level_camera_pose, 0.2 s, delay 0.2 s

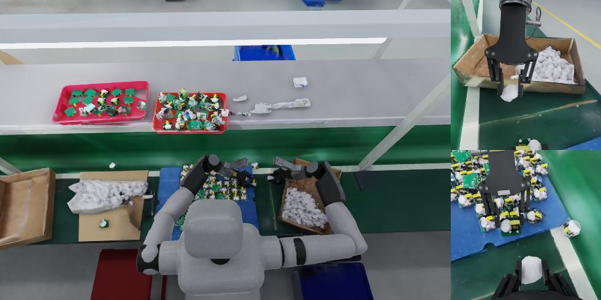R 252 1189 546, -63 75 19, 30 1 95, 27. L 152 1224 536, 83 54 -15, -18 -1 -98, 36. Camera 1318, 1 86 52, 100 -1 0
R563797387437575519530501595027 L538806384583554485482499402036

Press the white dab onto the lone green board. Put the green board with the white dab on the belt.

R549796385434574513519500598000 L538806387581556484481500402000
